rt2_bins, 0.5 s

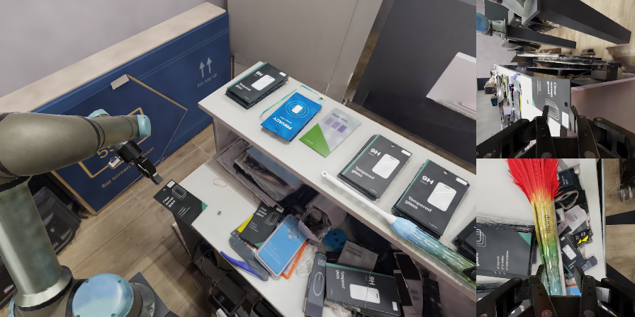R 551 -220 401, 4 4 -100, -99 12 -4, 50. L 314 586 50, 10 -82 -56, -7 56 -83, 35. Camera 151 -1 913, 42 41 -81, 70 -71 0

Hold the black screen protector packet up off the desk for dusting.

0 134 132 126 126 132 139 108 128 132 124 120 128 128 153
